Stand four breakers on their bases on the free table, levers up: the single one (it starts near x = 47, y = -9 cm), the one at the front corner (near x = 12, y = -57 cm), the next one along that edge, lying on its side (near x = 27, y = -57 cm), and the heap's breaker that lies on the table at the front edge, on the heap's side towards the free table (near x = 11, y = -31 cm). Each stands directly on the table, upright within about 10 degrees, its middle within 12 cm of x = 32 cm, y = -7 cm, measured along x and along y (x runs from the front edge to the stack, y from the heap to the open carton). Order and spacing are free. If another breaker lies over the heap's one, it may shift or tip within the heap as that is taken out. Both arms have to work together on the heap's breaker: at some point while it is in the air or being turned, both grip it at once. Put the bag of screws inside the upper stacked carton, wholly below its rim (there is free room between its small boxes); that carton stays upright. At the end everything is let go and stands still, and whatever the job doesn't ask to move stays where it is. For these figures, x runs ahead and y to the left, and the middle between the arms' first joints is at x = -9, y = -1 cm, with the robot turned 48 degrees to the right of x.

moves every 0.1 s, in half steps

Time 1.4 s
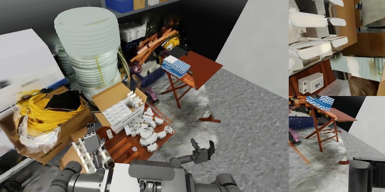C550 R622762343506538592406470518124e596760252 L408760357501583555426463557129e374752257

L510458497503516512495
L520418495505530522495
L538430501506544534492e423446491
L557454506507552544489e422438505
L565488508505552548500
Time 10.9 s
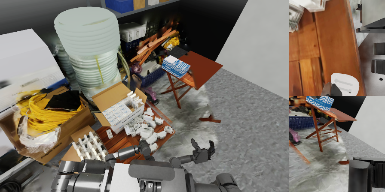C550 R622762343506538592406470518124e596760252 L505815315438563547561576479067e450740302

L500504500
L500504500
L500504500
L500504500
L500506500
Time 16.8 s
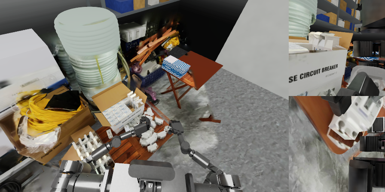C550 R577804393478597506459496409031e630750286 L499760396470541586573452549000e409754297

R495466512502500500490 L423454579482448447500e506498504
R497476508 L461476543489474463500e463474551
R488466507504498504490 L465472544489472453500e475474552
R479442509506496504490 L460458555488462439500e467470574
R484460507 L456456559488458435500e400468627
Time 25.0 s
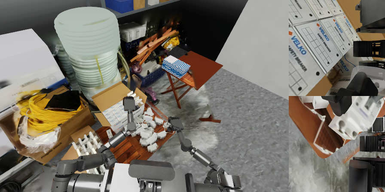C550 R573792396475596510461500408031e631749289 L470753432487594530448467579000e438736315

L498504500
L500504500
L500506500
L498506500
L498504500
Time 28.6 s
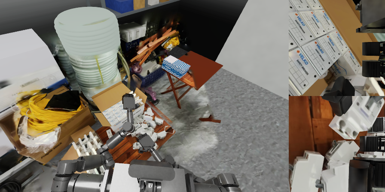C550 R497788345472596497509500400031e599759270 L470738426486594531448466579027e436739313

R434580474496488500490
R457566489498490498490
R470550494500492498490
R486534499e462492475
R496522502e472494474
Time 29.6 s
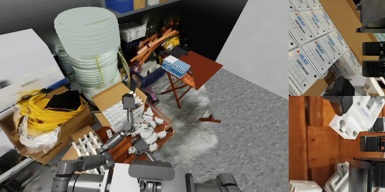C550 R489804343473596495515499401030e585757262 L470739426486594531448467579027e436739313

hold
hold
hold
R500500500500500500540
R500500500500500500540
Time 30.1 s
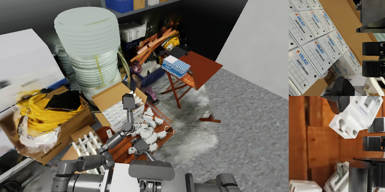C550 R489804343473596495515499401050e585757261 L470739426486594531448467579027e436739313

R500500500500500500527
R500500500500500500506
hold
hold
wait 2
R500488498504502502500
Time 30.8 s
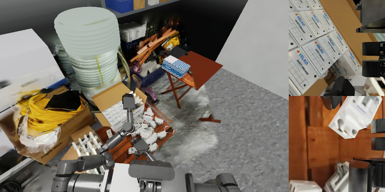C550 R489804343473596495515499401065e585757261 L470739426486594531448467579027e435740312

R500476496508504501500
R500458494516506501500 L502510464508500493500
R499444490522506504500 L501520428515500487500
R546444501519504511510 L497538394515492489540
R591446514513502517510e580520467 L496542376515484491540
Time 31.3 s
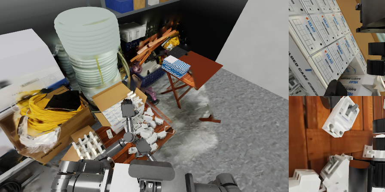C550 R494791342465593509510514401071e592759256 L470743410492591540442463573057e434748301

R612452524505502520505e588516470 L499542370510480495540
R616456528501504518500 L501540370504476500537
R613466546495506516500 L501542372492472501524
R610478561493506513500 L501546374484470499507e564494409
R601488577489506509500 L488552379478470494500e558490408
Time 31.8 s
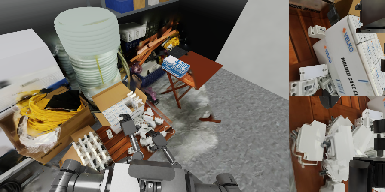C550 R524782354452587509503512401073e610761255 L470755376484593533426467558101e443753279

R592496590484508507500 L474558381473470490500
R575504601482508505500 L449564397475474482500
R560510610480506503500 L432570410478476475500
R550516613482510499500 L413574430482484475500
R548526615485516489500e417470580 L402574447488492477500
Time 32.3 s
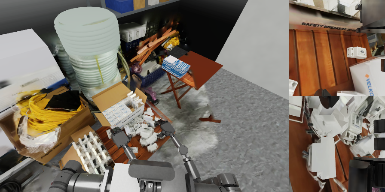C550 R543785382452588499494496400074e595757267 L453772353498599512412492546101e440755261

R552524617491526483500 L390568477495506486500e405526426
R552520615495532478500 L384560504502518496500e383522434
R545524603494536474500 L393546541502522504500
R541528595494540472500 L403534573501524508500
R529532572492534476500 L425524581498514504500
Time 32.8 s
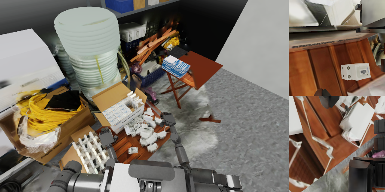C550 R556794409473596504462493408074e576743287 L425785362501599511419494559101e413760254

R524532553491526481500 L441520576494502502500
R512516527495514490500 L458516563494496498500
R503498510 L465514550494492496500
L484508527496494496500
L497500508
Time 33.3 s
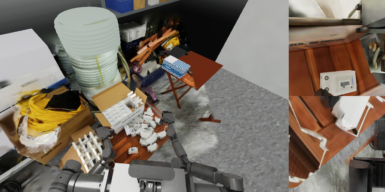C550 R559797414480598504453494412074e574735295 L416788374502600507417498556101e410761265

hold
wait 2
R488516499502492498500 L504528506498506498500
R478534498506484496500 L509554511494510496500
R484538495504484494500 L505562508492504497500
R490532495504486494500 L502558506494500494500
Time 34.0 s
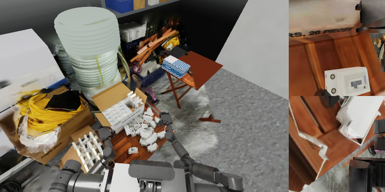C550 R553803414481598504462497407074e583738298 L418799376506600503420503560101e409761266

R490524497504488496500 L502548504494500496500
R494520498502492496500 L504538504494500500500
R496510500 L506530506494502502500
L506524506494502500500
R500500500500500500460 L504512502
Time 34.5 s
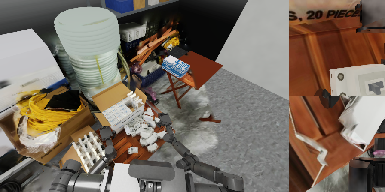C550 R552806413483598505467499406057e587737302 L419807377506600497420506560101e410761269

R500500500500500500460
R500500500500500500492
R500500500500500500492
R500500500500500500492
R506484502502502506490 L500500500500500500460
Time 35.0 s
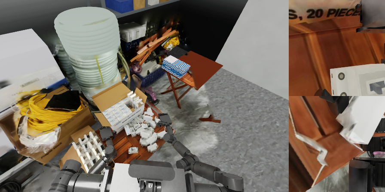C550 R552805413482598505467499406041e587738301 L419808377506600497420507560084e410761269

R510468503507506514490 L500500500500500500460
R510450499510510523490 L507490487502500498495
R506436494512514531490 L514480475506498496492
R504460496507510520490 L529478460508492493509
R500492496 L541480447507488491500
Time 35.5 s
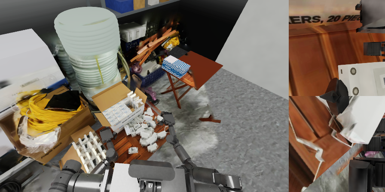C550 R555795413466593514459499409041e585745291 L422804372509600501419507558054e412761265

Re508504499 L526488466504492494500
Re510504501 L505498492
hold
hold
hold
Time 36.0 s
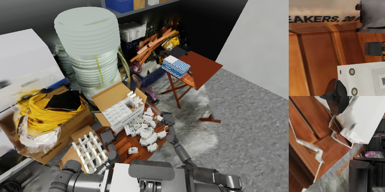C550 R554794413466593514459499409041e586745291 L426803368512599503417509555057e415761262

hold
hold
hold
hold
hold
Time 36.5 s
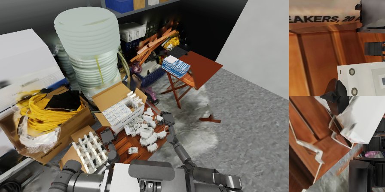C550 R554794413466593514459499409041e586745291 L426803368512599503417509555057e417760262

L528502474502492502500
L557504448506484502500
L577504449504484504500
L581502460500486506500
L585498482497490508500
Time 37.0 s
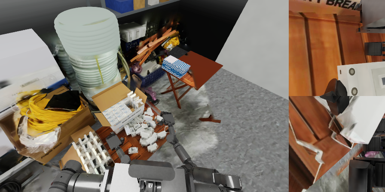C550 R554794413466593514459499409041e586745291 L442804357507600505411504545057e432757262

L582498500493494509500
L565498510494496506500
L549500509496496506500e538480558
L524508504e513492545
L506512504
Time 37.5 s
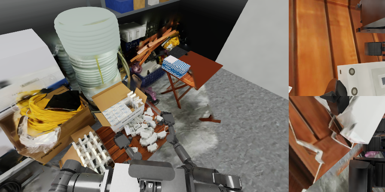C550 R554794413466593514459499409041e586745291 L455805359503600502409501542057e445752273

L498512500
L500510500
L500506500e493502515
Le491504511
hold
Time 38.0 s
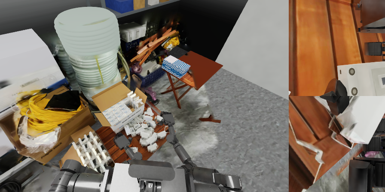C550 R554794413466593514459499409041e586745291 L455808358502600502409501542057e444753276

hold
hold
hold
hold
R500498502e504500502
R503490508502500500490e506500504
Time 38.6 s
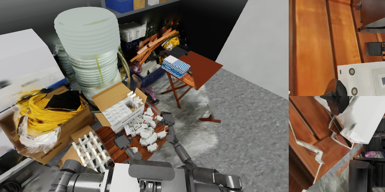C550 R554794413466593514459499409041e587745291 L455807359502600502409501542057e444753276

R505480514504502504490e509500507
R507470520506504506490e511500509
R510462523506504506490e515498511
R512454525509504507490e519498513
R510448527509504509490e521498515
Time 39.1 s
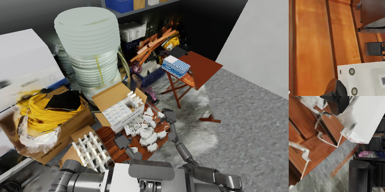C550 R556785419461590521456502410041e590745294 L455807359502600502409501542057e444753276

R510444529509506509490e523496518
R508440530509506511490e527494520
R506438526507504514490e529494520
R503440522505504514490e529492520
R499444520503502514490e532490522
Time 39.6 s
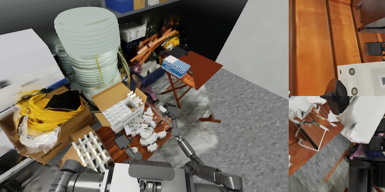C550 R558769425453583528452503412041e597743299 L455807359502600502409501542057e444753276

R495446516501500514490e534488524
R491452509501500514490e534488522
R486458503497500514490e534488522
R486468499495498512490e534486522
R480472493493496513490e534484522
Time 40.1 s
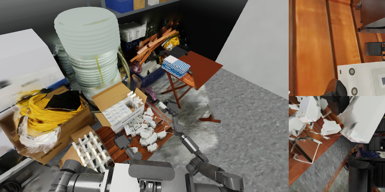C550 R554758427442577526453495412041e606740305 L455807359502600502409501542057e444753276

R477482488489496509490e531484520
R475490482487494509490e531482518
R474498476486492507490e531482518
R476504472484492505490e529482516
R476510468482492505490e525482514
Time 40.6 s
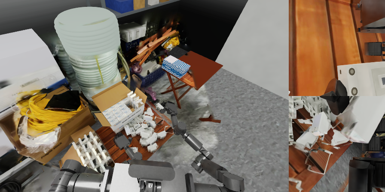C550 R548756421437576513459481411041e613736310 L455807359502600502409501542057e444753276

R476516466482492503490e523482514
R480518465484494501490e521484513
R482518465484494499490e519486511
R484520465484492499490e519486509
R488518469486494499490e517488507
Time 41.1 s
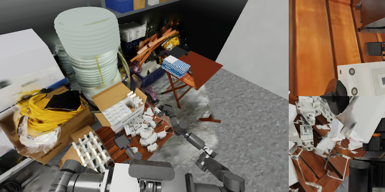C550 R543761412436577498464468412041e618732312 L455807359502600502409501542057e444753276

R492516474490496499490e512492505
R493512478492496499490e508494503
R495508486494498498490e506496502
R498504494e502498502
hold
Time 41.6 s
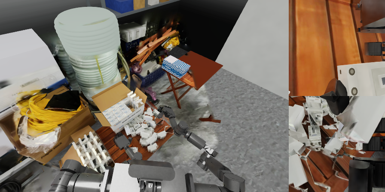C550 R542763409436577494466464413041e620731313 L455807359502600502409501542057e444753276

hold
hold
hold
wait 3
R461490483493500511490 L500500500500500500540
R421480463487500521490 L500500500500500498540
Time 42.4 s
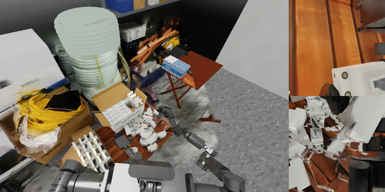C550 R538762407433574491467460415041e617731313 L455807359502600502409501542084e444753276

R394474451482500527490 L498488496500500504533
R384472446480500529490e421522485 L495478492503500510521
R380470444480500529490e410524478 L493462486507500516510e492504505
R380470444478500530490 L491448483511500521500e492504503
R397472453482500525490 L516426493523502508500
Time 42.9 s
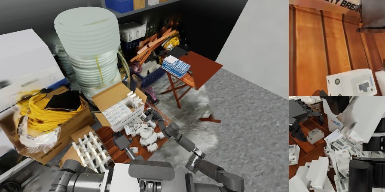C550 R510755394418553481479440423041e600735310 L453799356491599507410489542108e443753276

R411476460484500523490 L542408505532506496500
R432482467487502517490e442506478 L550402525536514492493
R444484472491500515490e450506477 L549400539538518493493
R469492486495500508490 L547400545538522493500e497502490
R490498497 L545398549538524493500e497502488
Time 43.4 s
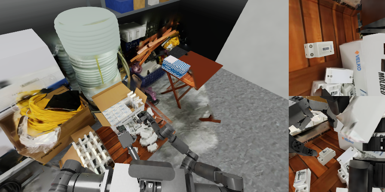C550 R494751386411538476488429430041e587735306 L467771365501591542416478550101e442754274

L545402547538524495500
L545400545538524495500
L545410545534524496500e497500512
L547422545532522496500e505496510
L541442539524518496500
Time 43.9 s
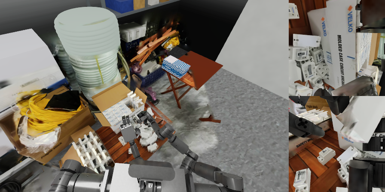C550 R494751386411539476488429430041e587735306 L479748377517573566426465558101e441754277

L536456536518518497500
L519478521508510499500
L504494506e508498493
Le509498487
hold
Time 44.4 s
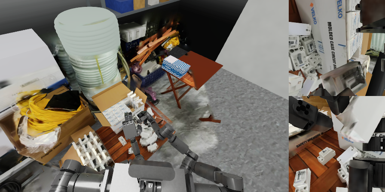C550 R494751386411539476488429430041e587735306 L483744380521569569430462560101e442753281

hold
hold
L505516516502500500500
L512534531
L508532534
L506524530502500502500
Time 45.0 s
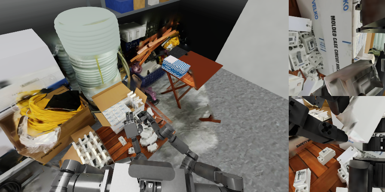C550 R494751386411539476488429430041e587735306 L485750386521568570430461560101e445750286

L505520522
L505518516
L503510508
hold
L500500500500500500460
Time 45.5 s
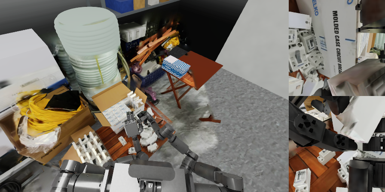C550 R494751386411538476488429430041e587735306 L486753388521568570430460560087e447747290

L502500500500500500460
L500500500500500500490
L500500500500500500495
hold
hold
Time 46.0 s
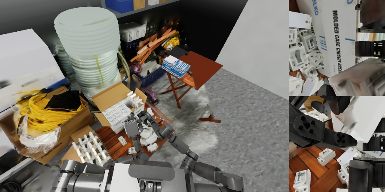C550 R494751386410538476489429430041e587735306 L486753388521568570430460560061e448747290

hold
hold
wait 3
R500498500500500500540
R500500500500500500540
R500500500500500500530
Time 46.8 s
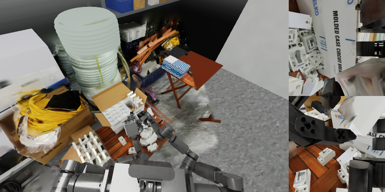C550 R494751386411538476488429430071e587735306 L486753388521568570430460559056e448747290

R500500500500500500510 L500500500500500500509
R500500500500500500505
hold
hold
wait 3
R517492507500500496500
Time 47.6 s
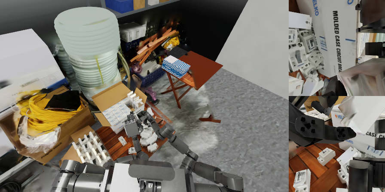C550 R494750386411539476488429430077e588735307 L486753388521568570430460559058e448747290

R533484516501500492500
R564474526505498484500
R590470530508498475500
R617490508520494465500e577514505 L482522467484492501500
R631510483531490456500e597538481 L461544432468484500500
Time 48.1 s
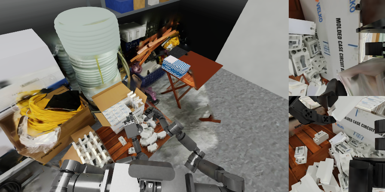C550 R516745390424561479476443422077e602734310 L483755384517573566428464559058e446749284

R634530465537490455500 L444566416456482497500
R631534457539488453500 L432574412450482497500
R631538455539486451500 L426576415448480496500
R631536457539488451500e613534422 L422576419448480496500
R629538455539488451500e604534403 L422570415452480499500
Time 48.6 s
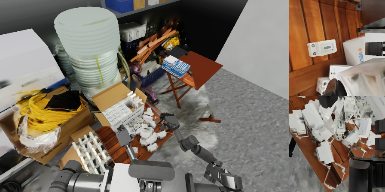C550 R550754379460592501470488405077e632743297 L463774362509595528416492554058e443754260

R625536453537488453500 L426566409454480501500
R608532461531488460500 L434576414462476503500
R590526468528490466500e570502407 L442588420472474504500
R551514483515496481500e526512434 L456592445484476503500
R511508491 L470594468494478500500
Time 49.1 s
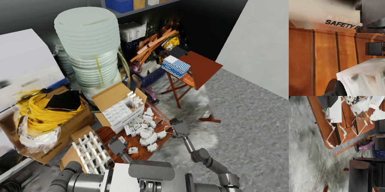C550 R572761371486597520478517404077e650745276 L449794344505600505407502537058e444752251

R498502498 L481574489500482500500e495510550
L486554503504486498500e490514557
L492534507504494498500
Re491510487 L496522500
Re489512485 L500514500
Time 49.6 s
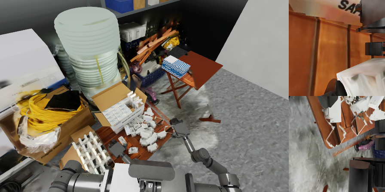C550 R572760371487597520478517404077e649746275 L446808343506600507404503528058e443753261

L500510500e490508523
L500504500e487508521
hold
hold
hold
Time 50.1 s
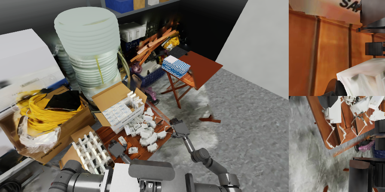C550 R572760371486597520478517404077e648747275 L446809343505600506404503528058e442754263

hold
hold
hold
L500500500500500500540
L500500500500500500540
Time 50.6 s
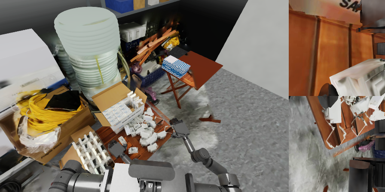C550 R572760371486597520478517404077e648747275 L446809343505600506404503528078e442754263

L500500500500500502533
L500500500500500500521
L500500500500500500510
hold
hold
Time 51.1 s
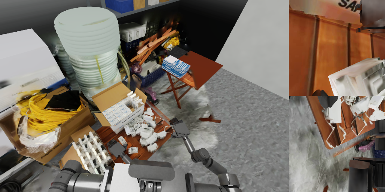C550 R572760371486597520478517404077e648747275 L446808343505600507404503528108e442754263

hold
hold
L498492506
L495484514
L492466525
L490454533
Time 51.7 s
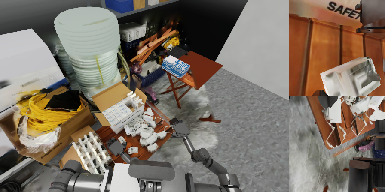C550 R572760371486597520478517404077e648747275 L445804346504600506404503528108e441755264

L535438538504516502494e489506515
L579426537508532503494e493504509
L597426546510540503500
L602428555510542503500
L604434561508546505500
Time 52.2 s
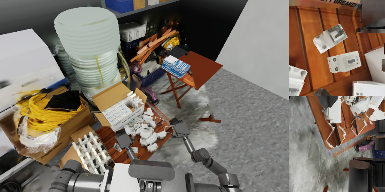C550 R572760371486597520478517404077e648747275 L466785358503599511418496557102e441755268

L607440565505546508500e513494517
L604450561505548512500e515492515
L602458555505548512500
L595468546505548512500
L591472542507548512500
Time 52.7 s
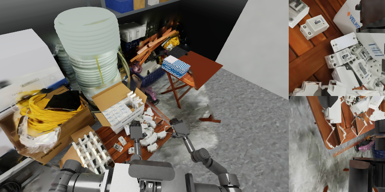C550 R572760371486597520478517404077e648747275 L492774373498599515451486586102e440755274

L585482534509548509500e481506517
L578488529510548505500e477508512
L565500518510550501500
L557506510508550501500
L544514499506550502500e443512520
